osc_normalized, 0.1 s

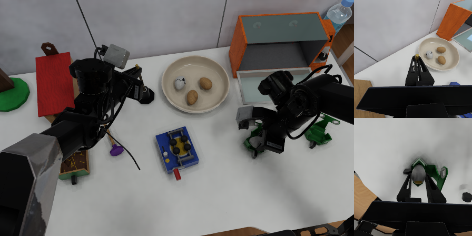R 288 -218 32, 1 19 -98, 90 -43 -8, 33. L 500 79 142, 74 -55 -38, -59 -81 1, 6. Camera 82 49 673, 44 -8 -89, -18 -98 0

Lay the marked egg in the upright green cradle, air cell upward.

[0.003, -0.003, 0.000, -0.004, -0.011, -0.004, 0.05, 0.000, 0.000, 0.000, 0.000, 0.000, 0.000, 1.00]
